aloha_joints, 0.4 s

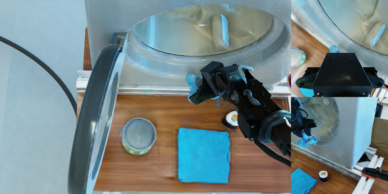R joints 21 -11 43 1 29 -21, 267 96 158, 47 17 -87, 60 -78 17, 14. Camera -3 251 829, 33 -7 -94, 2 -100 8
[0.364, -0.190, 0.750, 0.015, 0.505, -0.361, 0.29]

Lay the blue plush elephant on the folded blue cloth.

[0.403, -0.256, 0.919, 0.015, 0.500, -0.351, 0.00]
